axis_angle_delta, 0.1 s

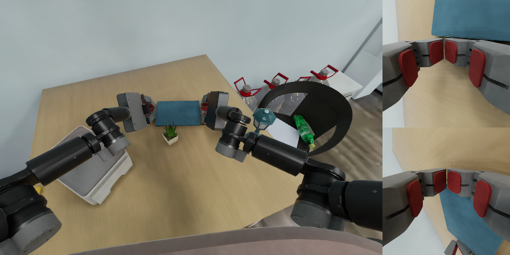R 711 -143 20, 76 10 -64, -65 22 -73, 5. L 734 110 15, 71 -25 -66, -69 -8 -72, 6. Base. Head -7 51. Camera 77 -9 672, 61 -7 -79, -12 -99 0

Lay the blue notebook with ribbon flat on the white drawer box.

right position: -0.2 0.1 0.7; rotation: 0.92 0.13 0.36 0.8
left position: -0.1 -0.1 0.8; rotation: -0.85 0.00 -0.53 0.7; gripper: 0.6
base: 0.0 0.0 0.0
head: 0.1 0.0
